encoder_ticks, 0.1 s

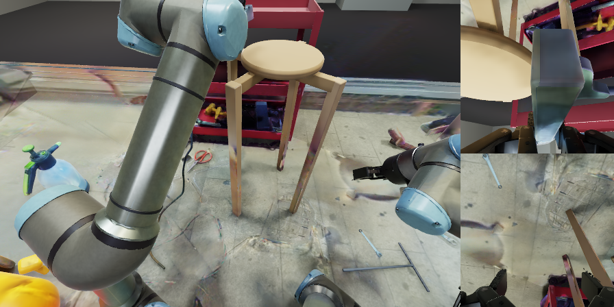R joints 45 -128 111 -96 -70 -41, 377 -335 415, 49 2 -87, -5 100 0, 88. L joints 57 -82 38 -104 -91 1, 600 87 795, 72 -43 -54, 52 85 1, 24. Camera -41 71 948, 69 4 -72, 4 -100 -2
2558,597,3316,954,1251,1584,88,2693,1113,2485,868,1015,2063,24

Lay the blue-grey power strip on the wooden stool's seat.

2558,597,3316,954,1251,1584,88,2620,1145,2461,857,1079,2016,0
